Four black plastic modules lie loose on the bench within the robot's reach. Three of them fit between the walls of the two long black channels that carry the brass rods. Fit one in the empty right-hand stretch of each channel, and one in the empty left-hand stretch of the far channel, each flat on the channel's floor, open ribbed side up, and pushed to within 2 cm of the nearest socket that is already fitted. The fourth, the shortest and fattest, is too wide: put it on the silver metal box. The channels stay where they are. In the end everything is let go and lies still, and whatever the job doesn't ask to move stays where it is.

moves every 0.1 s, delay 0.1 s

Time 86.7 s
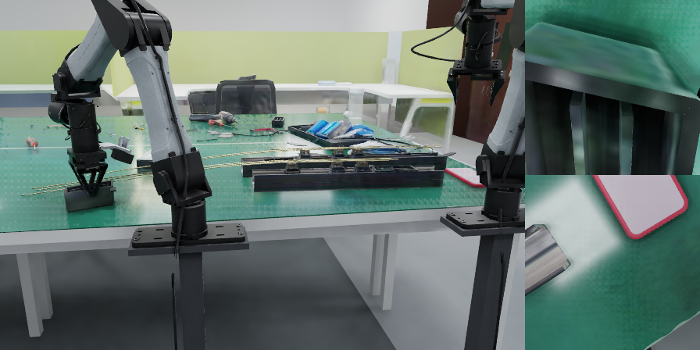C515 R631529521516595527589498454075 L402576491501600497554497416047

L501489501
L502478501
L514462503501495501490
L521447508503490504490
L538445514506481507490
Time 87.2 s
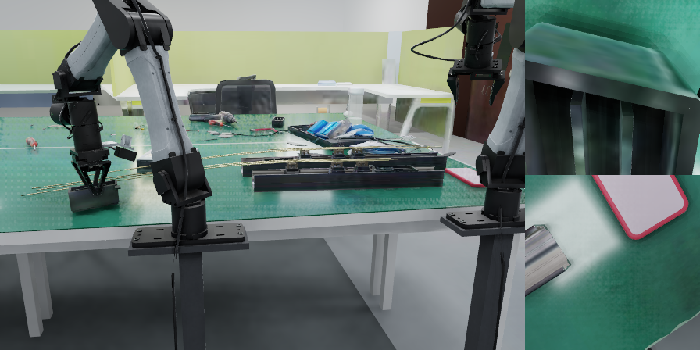C515 R631529521516595527589498454075 L407573488507599492555490417047

L553452517506475509490
L569470513504469506490
L579486506502464502490
L579492504502461501490
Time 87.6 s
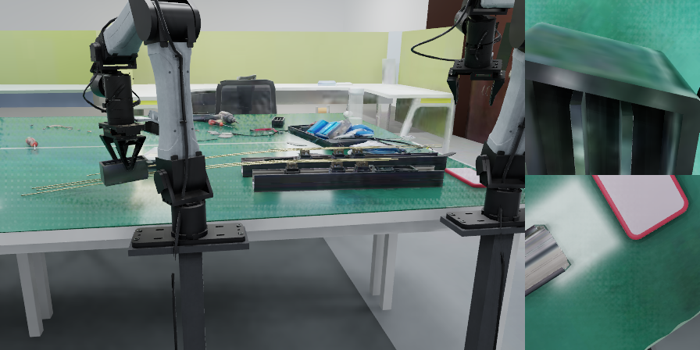C515 R631529521516595527589498454075 L426561492501600497568497427047

L579492503502459501490
L578491504502458502490
L578492503502457501490
L578492503502455501490
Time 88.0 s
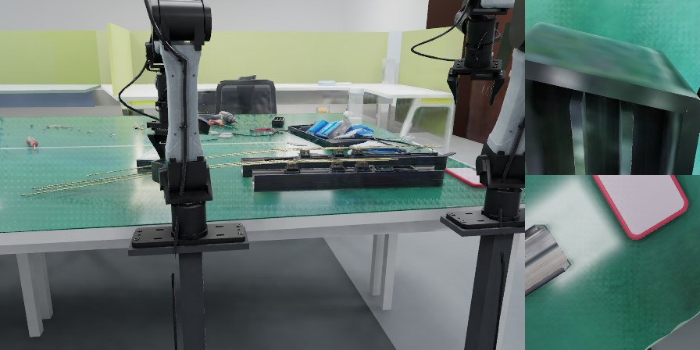C515 R631529521516595527589498454075 L454560494501600496586497449047

L578492502502455501490
L578493502502454501490
L577492504503454501490
L578491509503454501490
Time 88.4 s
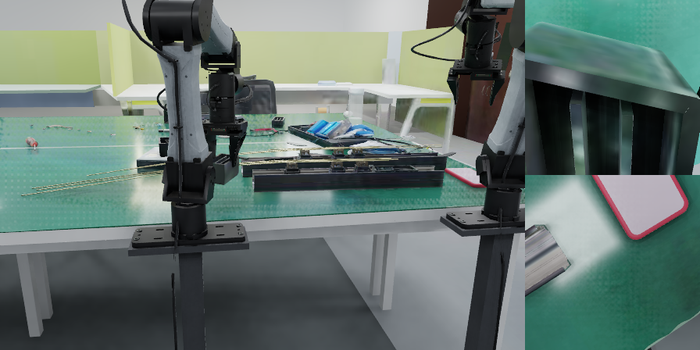C515 R631529521516595527589498454075 L481560493500600496598499479047

L579489512504454500490
L577492513505456500490
L573496512504458500490
L557511510504465500490
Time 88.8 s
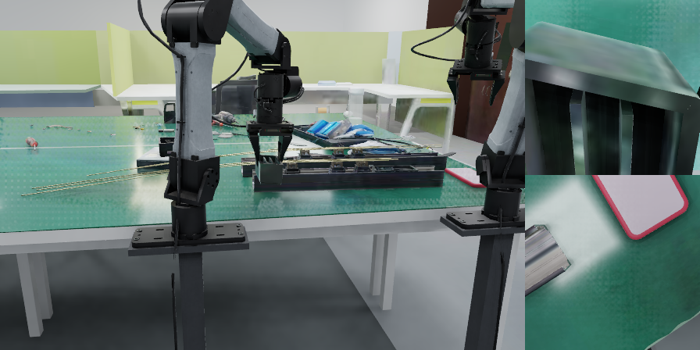C515 R631529521516595527589498454075 L506561494499600496599501514047

L543524510504472499490
L525528508504481499490
L512529505503488500490
L503524500501493501490
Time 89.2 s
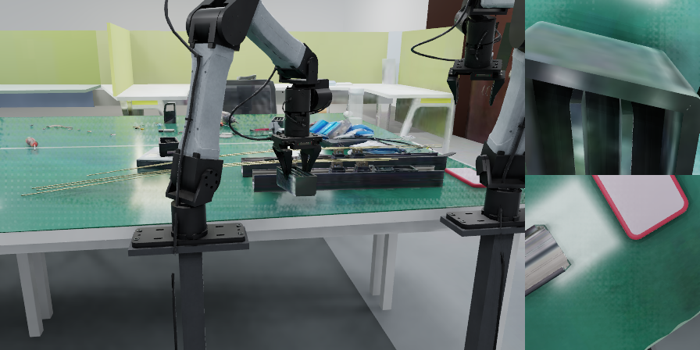C515 R631529521516595527589498454075 L520569496501600498593499537047

L500518499500496502490
L501509500
L502503500
L502501501
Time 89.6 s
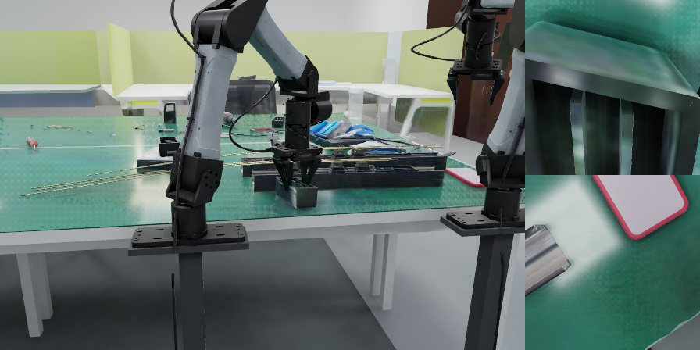C515 R631529521516595527589498454075 L520575496500600497591501541047

L502500501
L502500501
L502500501
hold
hold
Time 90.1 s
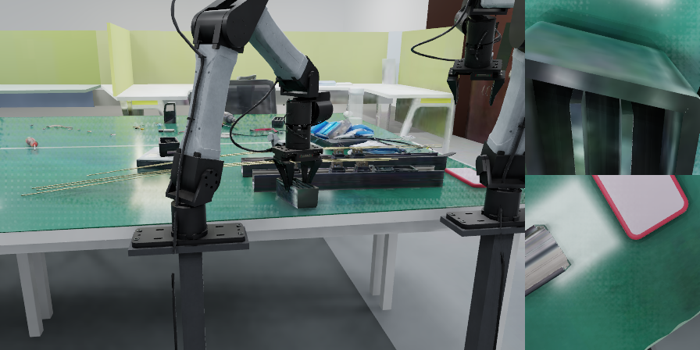C515 R631529521516595527589498454075 L520575496501600498591500542047

hold
hold
hold
R500500500500500500523 L500500501501500500526
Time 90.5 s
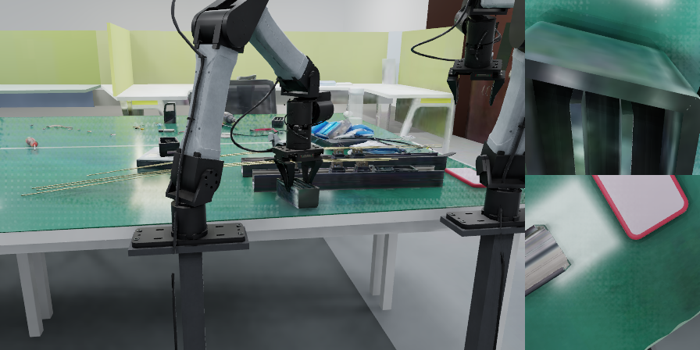C515 R631529521516595527589498454075 L520575496501600498591500542047

R500500500500500500523 L500500501501500500526
R500500500501500500511 L499500500501500501522
hold
hold
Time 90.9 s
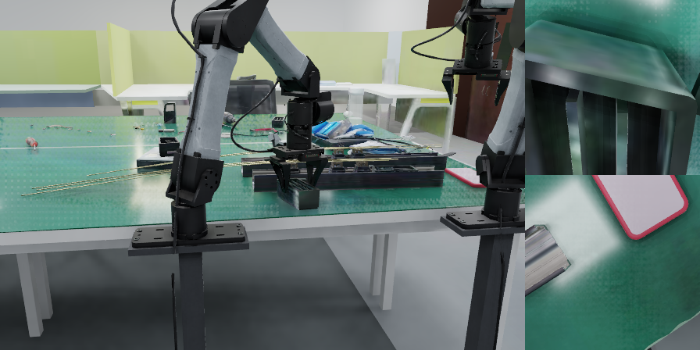C515 R631529521516595527589498454097 L521575496501600498591500542072

hold
R490502497500497500500
R480504494500495500500
R458508487499490500500 L500488500
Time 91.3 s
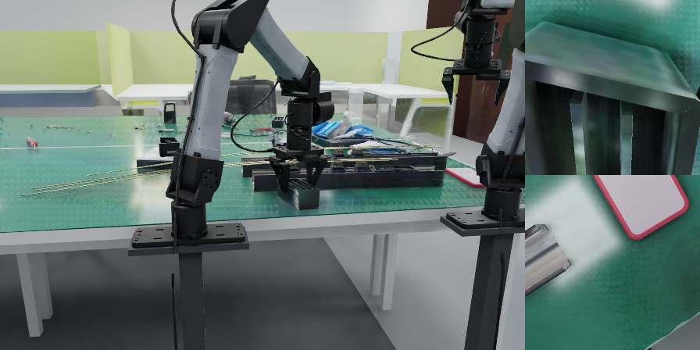C515 R630529521516595528590498456097 L520575496500600499591500542072

R442514481498487500500 L500478500
R433517476498486500500 L496460502
R432519474497487499500 L495443508505501497500
R432519473498488499500 L476439512509504496500
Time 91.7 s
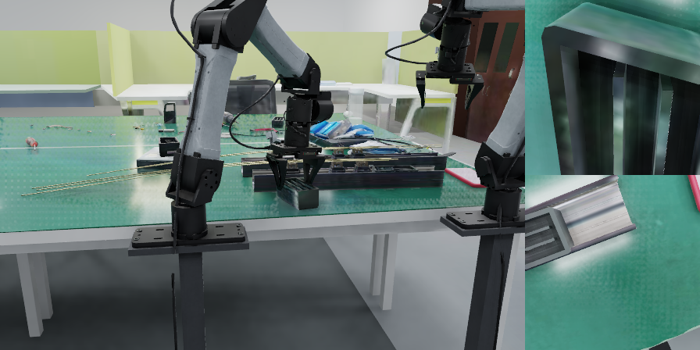C515 R608532517508595530597500476097 L518571493496600494591506542072

R433519475498489498500 L457445512511506496500
R433522477498489498500 L437452511512508499500
R431522479498489498500 L427460504510511502500
R430520479499488498500 L423465500509513504500
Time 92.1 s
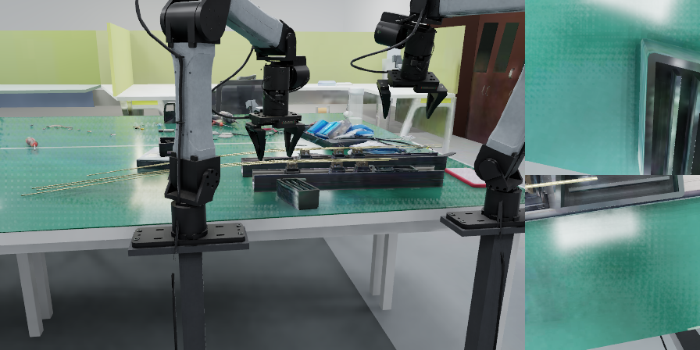C515 R583537508502596528600499498097 L504554496499600505591499542072

R428516480500487499500 L423466499509515504500
R426512482501486500500 L423466498509516505500
R426511482501485500500 L424466498508518505500
R426513481501485500500 L425466497508519505500
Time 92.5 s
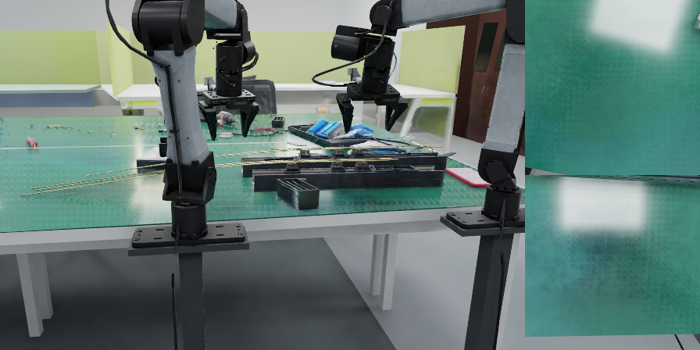C515 R558543501498597526599498517097 L477543496497599515593497538072

R426513480501484500500 L427464498508520504500
R434512481501485500500 L431459501510521503500
R441511484500486500500 L434456503512522502500
R456508487500489500500 L444460503512522502500
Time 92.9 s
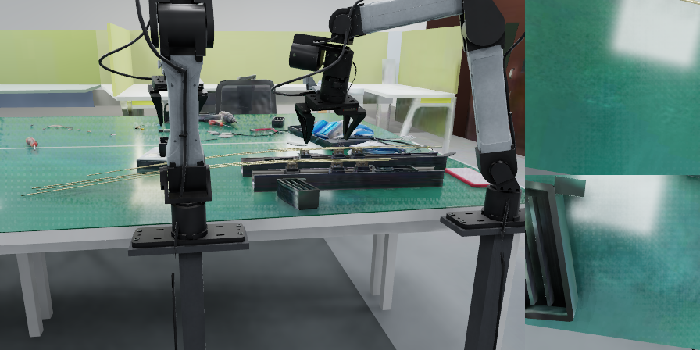C515 R534547496494597525594498533097 L449534494493598520595500532072

R467506489500491500500 L453465505510521501500
R482504492500494500500 L468474506508519500500
R490503494500495499500 L478479507508516500500
R495502495500497499500 L491484506506513500500
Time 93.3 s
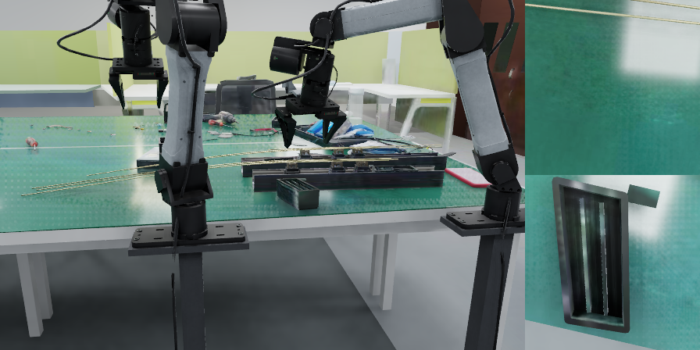C515 R525549494491597524592498540097 L432526494494596527598500522072

R496503496500497499500 L498486506505509499500
R497503495500497499500 L501488506505507499500
R497504495 L500489505505504499500
R497503496 L500489505505503499500
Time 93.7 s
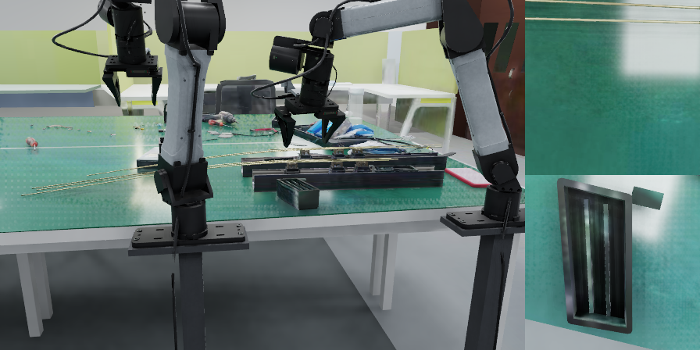C515 R524549493491597524591498541097 L431525494496596529599500515072

R498503498 L500490505505503499500
L500492504504502499500
L501495502
L501498501
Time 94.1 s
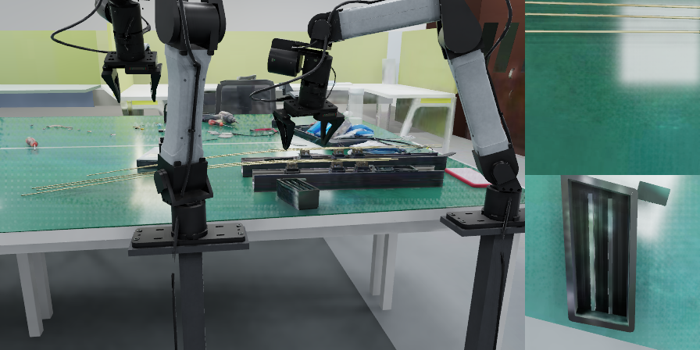C515 R524550493492597524590498543097 L431523495497595532599499513072

hold
hold
hold
hold
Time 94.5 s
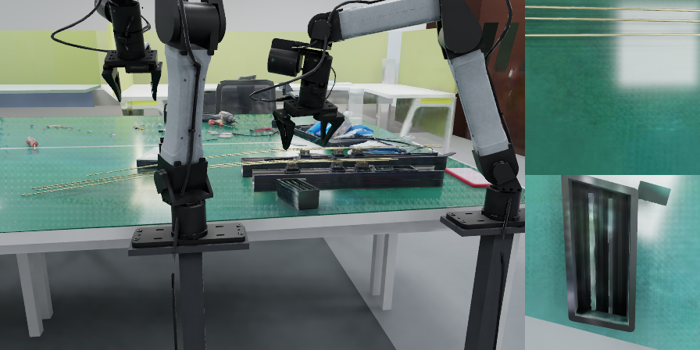C515 R524550493491597524590498543097 L431523495498594533599498512072

R496506504503500501500
R494513508506500502500
R493528515510500503500
R496543521514500501500
R500548522515500499500
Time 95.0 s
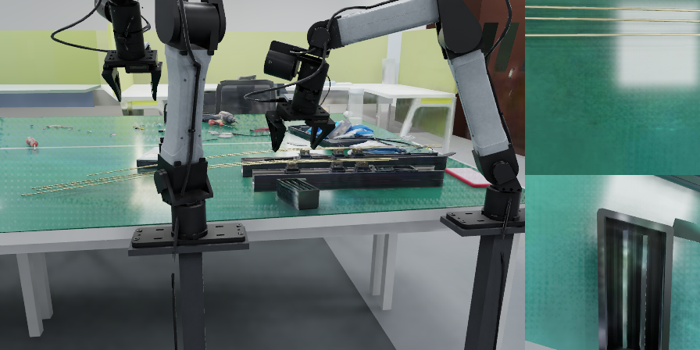C515 R517553496481594530590504543097 L431523495498594533599498512072

R503549521515501498500
R509549516511501496500
R513547510507501494500
R514538506504501493500
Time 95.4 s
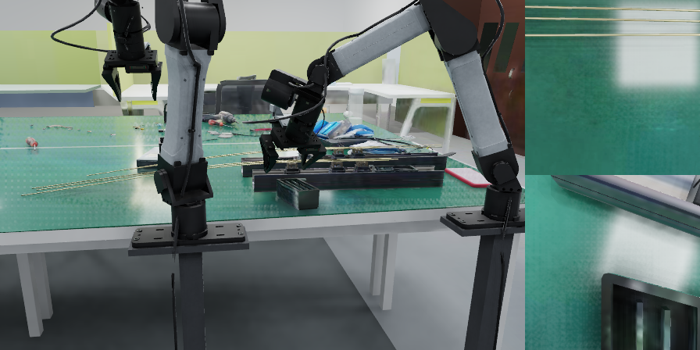C515 R514567501476588541590504544097 L431523495498594533599498512072

R513530504503501494500
R513520503503501495500
R513514502502501495500
R512510502502501495500
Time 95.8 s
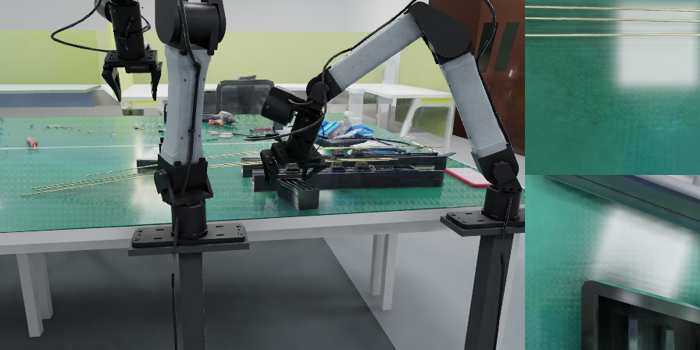C515 R514574502478588543590501544097 L431523495498594533599498512072

R511509502502501496500
R511509502501501496500
R511509502501501496500
R509507501501501497500
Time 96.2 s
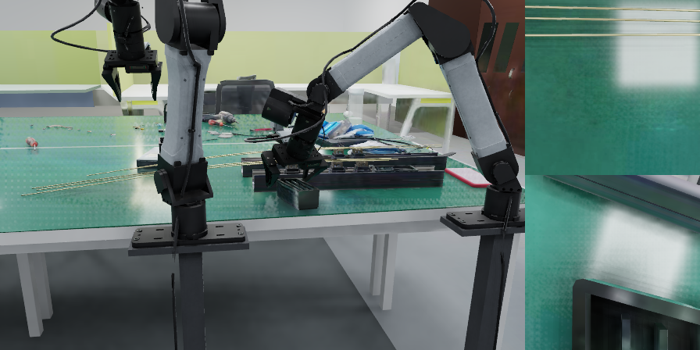C515 R515575502479588543590500544097 L431523495498594533599498512072

R506505501
R504503501
hold
hold
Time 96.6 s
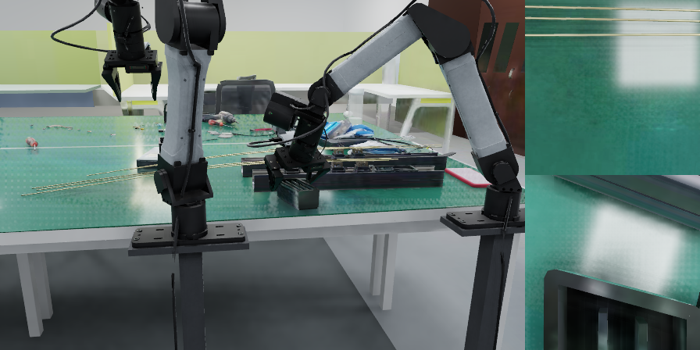C515 R517576502481588544590497543097 L431523495498594533599498512072

hold
hold
R500500501500500500460
R500500501500500500460
R499499500500500500460
